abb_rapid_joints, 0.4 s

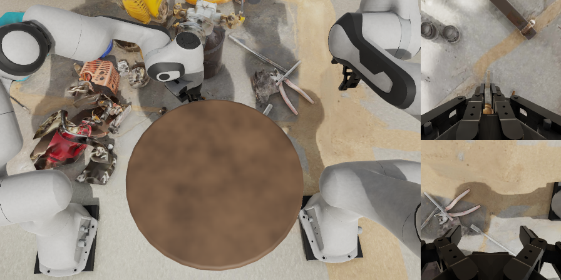R joints 0 -41 0 -153 0 113 45, 333 -416 329, 1 0 -100, -100 -2 -1, 85. L joints 10 53 -56 -112 58 129 107, 431 13 43, -3 0 -100, 77 64 -2, 8. Camera -206 -15 1093, 41 -3 -91, -5 -100 1
T_ROB_R: MoveAbsJ [0.4,-40.9,0.3,-152.9,-0.2,112.6,44.7], vmax, fine, tool0;
T_ROB_R: g_MoveTo 85.0;
T_ROB_L: MoveAbsJ [9.8,53.0,-56.2,-111.8,57.5,129.1,107.4], vmax, fine, tool0;
T_ROB_L: g_MoveTo 7.9;

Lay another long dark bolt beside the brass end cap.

T_ROB_L: MoveAbsJ [7.4,54.6,-53.8,-110.3,60.0,130.8,105.3], vmax, fine, tool0;
T_ROB_L: g_MoveTo 0.1;
